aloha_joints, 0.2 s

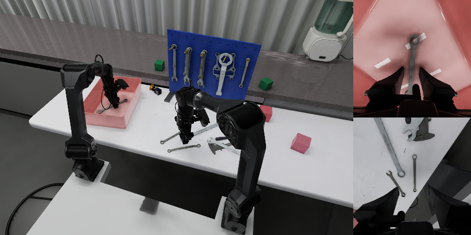R joints 49 104 -72 -1 63 112, 228 -34 97, 0 2 -100, -86 -51 -1, 70. L joints 15 123 -82 -1 55 49, 380 411 18, 0 0 -100, -58 -81 0, 37. Camera -303 -180 765, 66 22 -72, 32 -95 0
[0.266, 2.142, -1.432, -0.024, 0.955, 0.848, 0.37, 0.863, 1.807, -1.264, -0.010, 1.096, 1.955, 0.70]

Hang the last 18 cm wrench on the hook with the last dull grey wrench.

[0.266, 2.141, -1.431, -0.024, 0.954, 0.848, 0.35, 0.862, 1.809, -1.259, -0.009, 1.096, 1.953, 0.70]
